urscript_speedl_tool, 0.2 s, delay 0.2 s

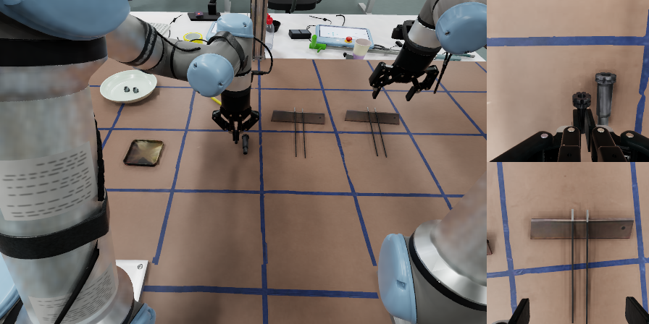R 417 448 625, 1 99 12, 99 0 -11, 89. L -17 541 568, 0 100 0, 100 0 -2, 8. Camera 591, 1 76 65, 100 -1 0

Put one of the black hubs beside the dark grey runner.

speedl(in_tool([0.000, 0.000, 0.000, 0.00, 0.00, 0.00]), a=5) # right
rq_move(0) # right
speedl(in_tool([0.000, -0.002, 0.059, 0.00, 0.00, 0.00]), a=5) # left
rq_move(236) # left
